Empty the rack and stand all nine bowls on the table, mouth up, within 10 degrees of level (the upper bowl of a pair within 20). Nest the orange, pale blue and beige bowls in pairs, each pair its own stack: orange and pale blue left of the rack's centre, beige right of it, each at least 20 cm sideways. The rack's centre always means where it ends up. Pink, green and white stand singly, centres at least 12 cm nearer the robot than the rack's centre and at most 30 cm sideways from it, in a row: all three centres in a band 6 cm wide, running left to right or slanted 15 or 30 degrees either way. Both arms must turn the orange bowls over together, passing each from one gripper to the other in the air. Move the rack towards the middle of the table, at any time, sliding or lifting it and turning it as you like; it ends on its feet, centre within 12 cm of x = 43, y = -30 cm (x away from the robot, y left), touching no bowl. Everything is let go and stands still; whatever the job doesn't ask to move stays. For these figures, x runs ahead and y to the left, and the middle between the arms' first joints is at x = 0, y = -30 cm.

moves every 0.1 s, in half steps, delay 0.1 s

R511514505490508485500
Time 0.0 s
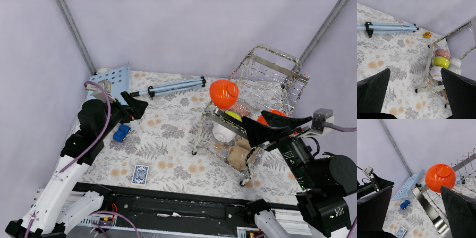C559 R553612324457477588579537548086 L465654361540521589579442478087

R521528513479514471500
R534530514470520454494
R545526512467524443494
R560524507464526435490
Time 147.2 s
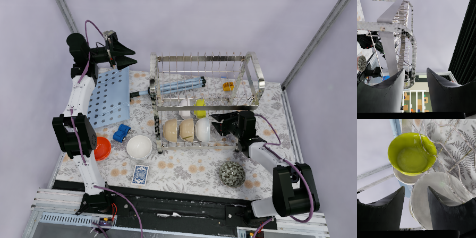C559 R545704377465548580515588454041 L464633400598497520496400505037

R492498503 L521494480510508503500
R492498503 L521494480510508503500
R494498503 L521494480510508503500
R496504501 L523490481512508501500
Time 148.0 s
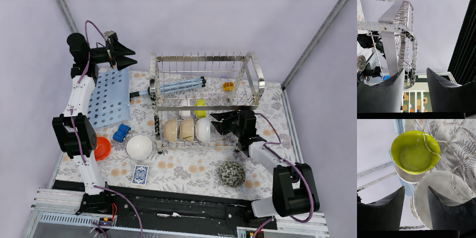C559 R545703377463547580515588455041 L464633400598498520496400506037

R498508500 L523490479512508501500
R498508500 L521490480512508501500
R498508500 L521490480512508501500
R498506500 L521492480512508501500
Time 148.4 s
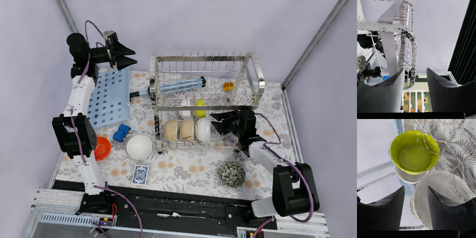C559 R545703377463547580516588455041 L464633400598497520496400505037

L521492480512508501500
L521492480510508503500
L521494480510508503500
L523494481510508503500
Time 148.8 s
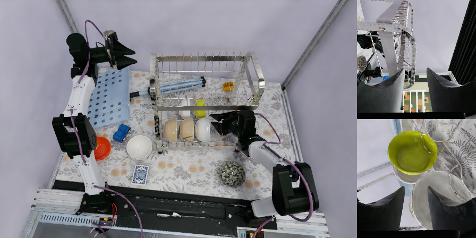C559 R545704377463548580516588454041 L464633400598497520496400505037

L521490478512508501500
L521486478514508502500
L521486478514508502500
L521488478514508502500
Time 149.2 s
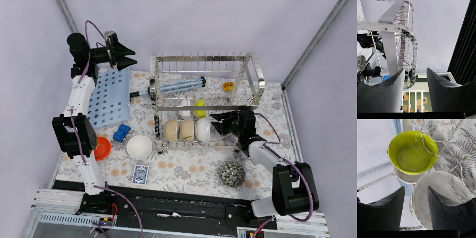C559 R545704377463548580516588454041 L464633400598498520496400506037

L521488478512508501500
L521488478512508501500
L523490481512508501500
L523490481512508501500
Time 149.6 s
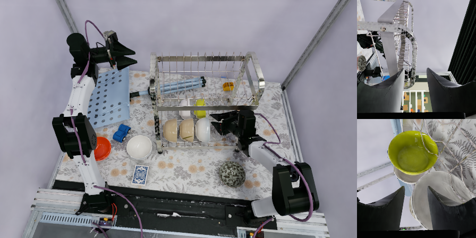C559 R545704377463548580516588454041 L464633400598497520496400505037

L523492481512508501500
R486492514504502502500 L521492480510508501500
R472484531507502505500 L521492480510508501500
R464486532507504505500 L521492480510508503500
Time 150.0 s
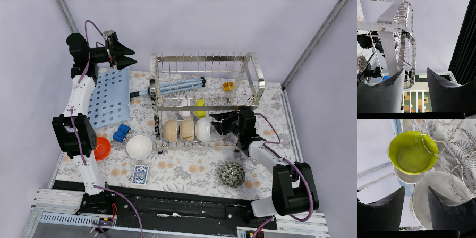C559 R544704378463548579516588454041 L464633400598497520496400505037

R461490525507504505500 L521494480510508503500
R467492518506506503500 L521494480510508503500
R472492517506508503500 L521490480512508501500
R487500508502506502500 L521486478514508502500
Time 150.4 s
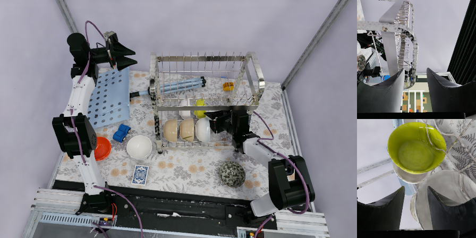C559 R537704380460547579517588456041 L464634400598498520496400507037

R498510498498504500500 L523486479514508502500
R508510497 L523488479514508502500
R508508497 L521488478512508501500
R506510497498506502500 L521490480512508501500
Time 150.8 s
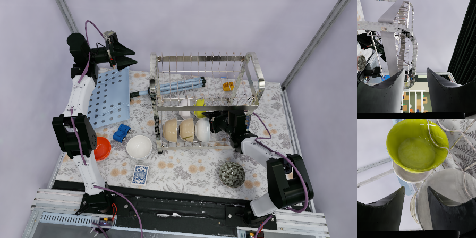C559 R535704380460547579517588456041 L464633400598498520496400506037

R504508497 L521490480512508501500
R504508497 L523490479512508501500
R506508497498506502500 L521492480512508501500
R508508497498506502500 L521492480512508501500
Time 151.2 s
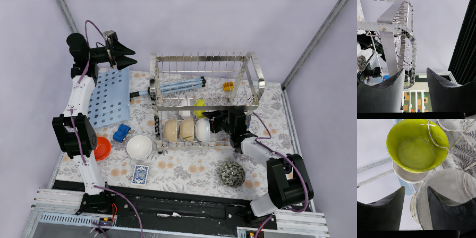C559 R535704380460547579517588456041 L464633400598497520496400505037

R508510497498506502500 L521492480510508503500
R508510497 L521494480510508503500
R506510497 L523494481510508503500
R506508497 L521488478512508501500
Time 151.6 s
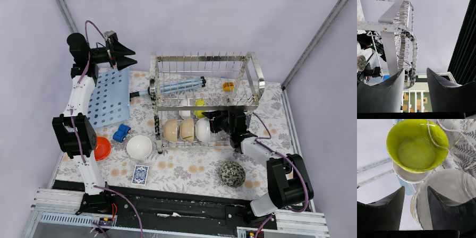C559 R535704380460547579517588456041 L464633400598498520496400506037

R504510497 L523486479514508502500
R506508497 L521486478514508502500
R506510497 L521488478514508502500
R506510497 L521488478514508502500
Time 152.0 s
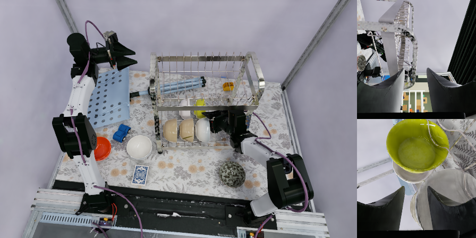C559 R535704380460547579517588456041 L464633400598498520496400506037

R506510497498504500460 L521488478512508501500
R506510497498504500460 L521490478512508501500
R506510497498504500472 L521490480512508501500
R506506499500504498490 L523490481512508501500
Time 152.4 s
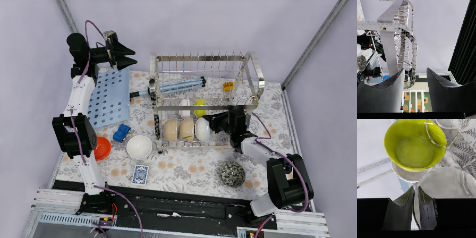C559 R535705380460548578516587454011 L464633400598497520496400505037

R506506499500504498490 L523492481510508501500
R508506499500504498490 L523492481510508501500
R506490499508504513490 L521492480510508503500
R504476497515504528490 L521492480510508503500
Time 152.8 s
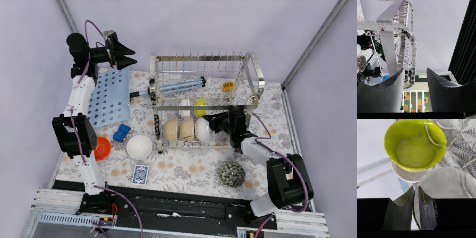C559 R535705380460548578516588454011 L464633400598497520496400505037

R503470494519502539490 L521492480510508503500
R503466494521500545490 L521488478514508502500
R503460494523500545491 L521486478516508502500
R501454494524498547491 L519486480516508502500
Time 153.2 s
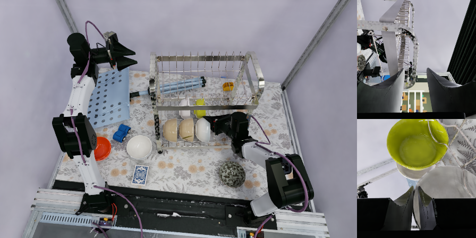C559 R536704379456539581504591459010 L464634400598498520496400506037

R501454492521498545491 L519488480512508501500
R501454488519498543491 L519488480510508501500
R499436494512498536491 L519488480510508501500
R496420500508496529491 L519488480508508501500
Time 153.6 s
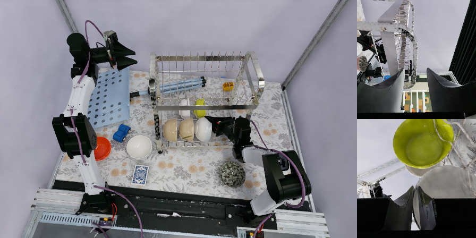C559 R538703378453527584488592464010 L464633400598497520497400504037

R500410498503494525491 L519490480508508501500
R508400499501494520491 L518490482508508501500
R514386502506494519491 L519490480508508501500
R514386502506494519491 L518492482508508501500
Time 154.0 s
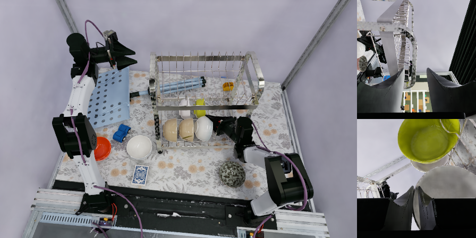C559 R538698378450526583482590461010 L464633400598497520497400504037

R508430499506496513491 L518492482508508501500
R500470496507496509491 L518492482508506501500
R497484496507498507491 L518494482506506503500
R497484496507498507491 L518494482506508503500
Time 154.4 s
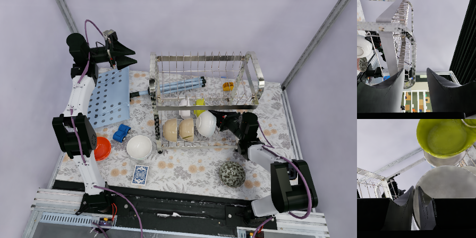C559 R540691379449524583479590462010 L464633400598497520497400503037

R497484496507498507491 L518494482506508501500
R497484496507498507491 L519488480510508501500
R497484496505498507491 L519486480512508501500
R497486494505498507491 L518490482510508501500
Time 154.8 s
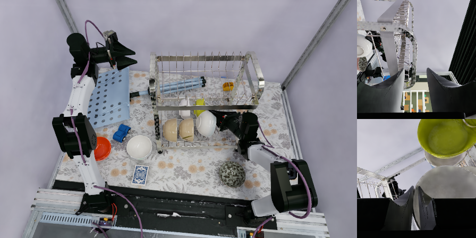C559 R540691379449523583479590462010 L464633400598497520497400504037

R499486494505498507491 L519490480508508501500
R499486494505498507491 L519490480508508501500
R497486494505498507491 L518492482508508501500
R497486494505498507491 L518492482508508501500
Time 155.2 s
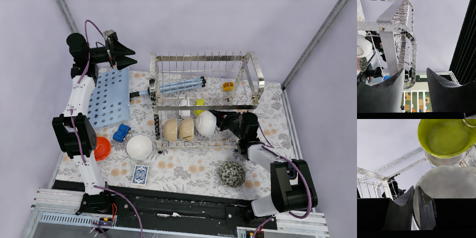C559 R540691379449523583479590462010 L464633400598497520497400503037

R497486494505498507491 L518492482508508501500
R497486494505498507491 L518494482506506503500
R497486494505498507491 L518494482506506503500
R499486496505498507491 L518494482506508503500
